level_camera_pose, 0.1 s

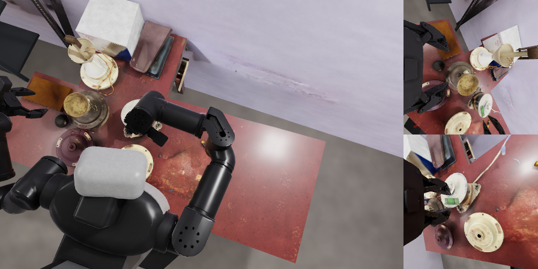R -296 1133 290, -29 93 20, -56 0 -83, 40. L -681 1079 377, 43 83 36, 66 -1 -75, 92. Camera 1307, 0 98 21, 100 0 0
R426783323471593520444500417040 L330770344543583536566499425092

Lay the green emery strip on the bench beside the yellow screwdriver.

R426782323471593521444501417041
